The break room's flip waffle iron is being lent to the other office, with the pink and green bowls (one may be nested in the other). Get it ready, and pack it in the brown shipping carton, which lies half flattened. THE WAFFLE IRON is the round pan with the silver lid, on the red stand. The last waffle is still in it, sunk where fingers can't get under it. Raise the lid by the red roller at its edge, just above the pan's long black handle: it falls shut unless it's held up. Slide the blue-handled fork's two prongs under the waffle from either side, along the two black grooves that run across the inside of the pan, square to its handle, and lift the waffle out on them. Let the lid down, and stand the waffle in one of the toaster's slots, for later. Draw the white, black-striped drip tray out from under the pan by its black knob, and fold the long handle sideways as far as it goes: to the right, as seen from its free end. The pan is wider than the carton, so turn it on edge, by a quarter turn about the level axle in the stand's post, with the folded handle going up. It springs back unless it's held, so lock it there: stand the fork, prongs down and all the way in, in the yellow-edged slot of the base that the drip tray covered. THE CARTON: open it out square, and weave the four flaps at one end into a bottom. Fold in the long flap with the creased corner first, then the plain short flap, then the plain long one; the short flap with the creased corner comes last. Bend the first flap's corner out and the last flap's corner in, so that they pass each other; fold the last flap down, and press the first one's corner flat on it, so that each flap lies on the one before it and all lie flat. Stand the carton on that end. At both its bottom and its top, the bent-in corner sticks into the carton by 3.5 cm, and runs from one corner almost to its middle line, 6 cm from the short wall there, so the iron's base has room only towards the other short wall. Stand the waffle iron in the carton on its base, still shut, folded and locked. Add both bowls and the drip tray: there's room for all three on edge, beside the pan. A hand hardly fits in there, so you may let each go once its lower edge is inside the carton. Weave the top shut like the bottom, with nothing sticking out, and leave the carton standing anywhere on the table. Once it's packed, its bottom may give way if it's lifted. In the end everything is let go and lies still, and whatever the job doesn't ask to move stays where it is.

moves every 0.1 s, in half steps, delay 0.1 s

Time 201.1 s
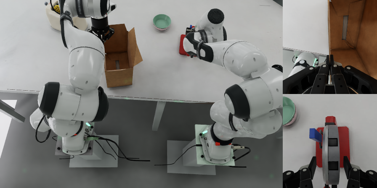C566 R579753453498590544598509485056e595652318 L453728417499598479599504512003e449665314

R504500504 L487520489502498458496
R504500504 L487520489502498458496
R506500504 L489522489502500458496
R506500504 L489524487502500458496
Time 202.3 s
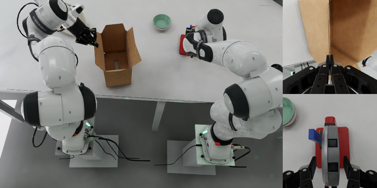C566 R579753454499590544598509484056e594652319 L447729416553584488585448508003e440662309

L512520495490500495496
L510520496490500495496
L510520496490500495496
L510520496490500495496
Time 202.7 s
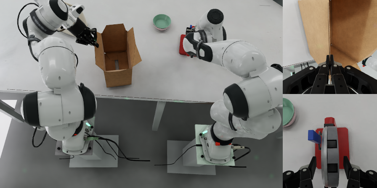C566 R579753454499590544598509484056e594652319 L447729416553584488585448508003e440662309

L510520496490500495496
L508520496490498495496
L508520498490498495496
L506514500492498496496
L504510502494498498496
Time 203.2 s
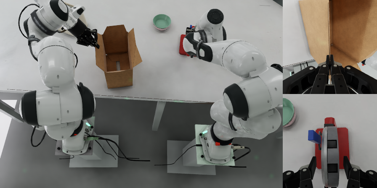C566 R579753454499590544598509484056e594652319 L448730415554583486584447508003e439661310

L504506500
L504506500
L502506500
L502506500494498498496
L502506500494498498496
L502506500494498498496
L502506500494498498496
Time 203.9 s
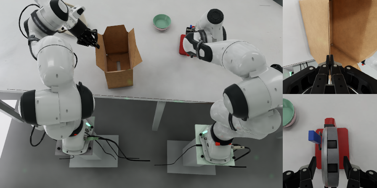C566 R579752454499589545598509484056e594652319 L448730416554583486584446508003e439661310

R500502496 L502506500494498498496
R500502496 L502506500
R500502496 L502506500
R500502496
R500502496
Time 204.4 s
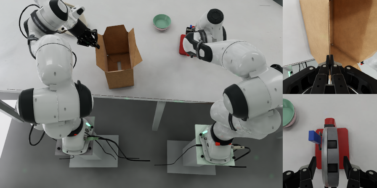C566 R579752454499589545598509484056e594652319 L448731416556582485583445510003e438660311

R500502496
R500502496
R502502496
hold
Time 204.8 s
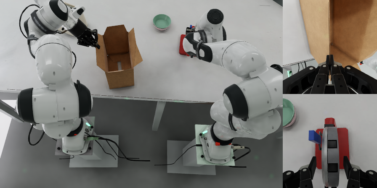C566 R579753454500589545598508484056e594652318 L448731415556582484583445511003e437660311

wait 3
R500500500500500500460 L498502500500500502530
R498500500500500500460 L498502500500500502530
R498500500500500500460 L498502500500500502529
R498500500500500500463 L498500500502500502517
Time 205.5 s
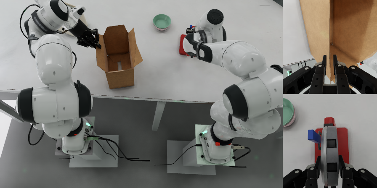C566 R579753454500589545598508484034e594652318 L449732416556582484583446511023e437660311

R500500500500500500469 L496496500
R500500500500500500469 L494496500
R500500500500500500469 L496496498
L496496498
L496496498
L496496498
L496496498
L496496498
L496496498
L496496498
L480470501
L464446506
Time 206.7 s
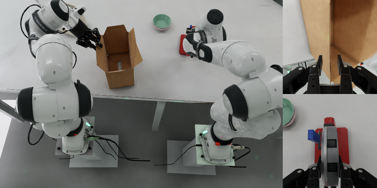C566 R579753454500589545598508484031e594652318 L449732416555582484583446511033e437660311

L462444504
L452434502498506500500
L446432503496510498500
L452440502496512498500
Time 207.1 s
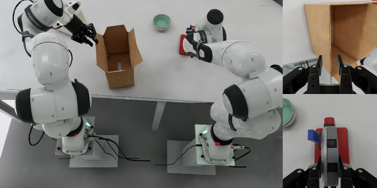C566 R579753454500589545598508484031e594652318 L443724417554583487584447509033e436659312

R498476500 L444450509498526494500
R498454502 L436462511500542494500
R496424502500498502490 L436474511500550492500
R494394506 L439482513500552492500
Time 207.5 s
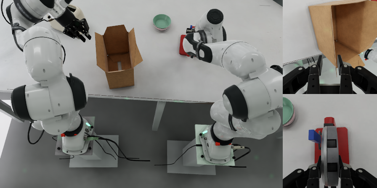C566 R579752453500590543598508484031e594652317 L435717418551585484586448498033e432658315

R493384512506496502490 L453486512498544492500
R489364521512492503490 L460488510498540492500
R485354523514490503490 L464488506498538492500
R483348523512488503490 L464488502500540494500
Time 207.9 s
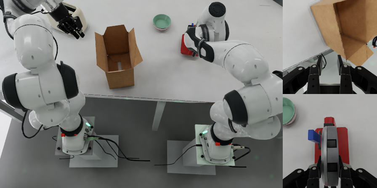C566 R580744451501591541598506483031e593653313 L428716420548584475583448481033e426654323

R485368521510490505490 L472490499498532494500
R483368521510490505490 L472490501498532494500
R483366521510488505490 L468490502500534494500
R483358521510486505490 L464490502500538494500
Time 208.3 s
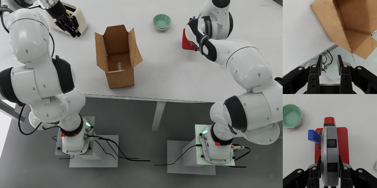C566 R579731451501591541599505485031e593654308 L423715421544585471579448468033e423653328

R483372521510488507490 L470490502498532494500
R481368519510488507490 L468492504498532494500
R477366517510488507490 L466492504498534492500
R475358515510486505490 L462492504498538492500
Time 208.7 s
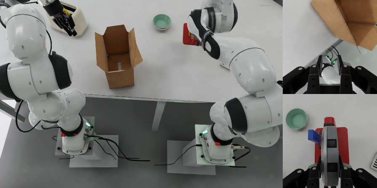C566 R578719451500591541599506487031e594654306 L419714422539586467574449456033e420653331

R477374517510486505490 L470492502498532494500
R467374512510486505490 L468492504498532494500
R456378508510486505490 L468492504498534494500
R446374503510486505490 L462490504498536494500
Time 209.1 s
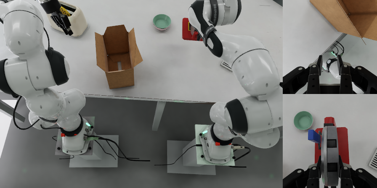C566 R574708450498591541599506490031e594654305 L414714423535586463566449445033e417652334

R454388506510488505490 L470492502498530494500
R450386505510488505490 L468492504498530494500
R446384503510490505490 L466492504498534494500
R440380501510490505490 L462492504498538494500
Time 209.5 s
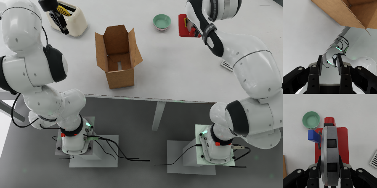C566 R567698447496591541600506495031e594654304 L410713424530587460558451435033e415652337

R448392507510492505490 L470492504498530494500
R438398505510492505490 L480494501496520494500
R432406503510492505490 L488496499494512494500
R422406500510492505490 L492498496494510494500
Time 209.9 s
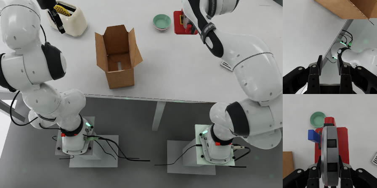C566 R559689444495591541600507498031e594654304 L406712425525588459550452428033e414652339

R436416505508492506490 L494498494494508494500
R430426506508492506490 L496498494494508496500
R424438506508492506490 L496498494494506496500
R414444504508492506490 L496498494494506496500
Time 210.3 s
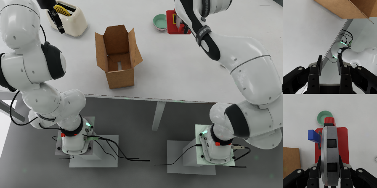C566 R549684439494591541600507500031e593655304 L406712425525587459549452427033e414652339

R426448510508492506490 L494498494494506496500
R420448508508490506490 L494498494494506496500
R418446508506490508490 L494498494494506496500
R408446507506490508490 L494498494494506496500
